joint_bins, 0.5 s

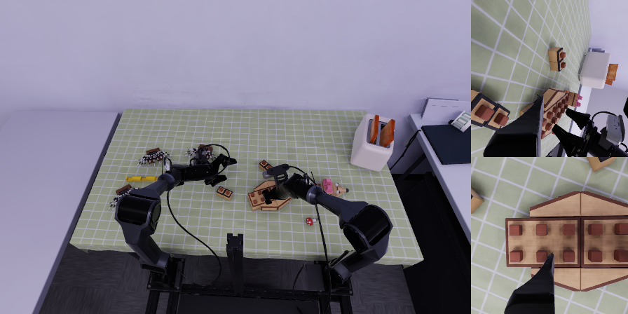R joints 36 90 -51 -10 35 24, 282 -115 73, 32 11 -94, 34 -94 0, 91. L joints -10 94 -48 -91 42 32, 353 85 139, 41 -76 -50, 25 -43 87, 91. Camera -195 18 1016, 57 4 -82, 3 -100 -2

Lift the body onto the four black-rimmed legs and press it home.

127 131 130 127 123 129 233 128 128 128 128 128 128 232
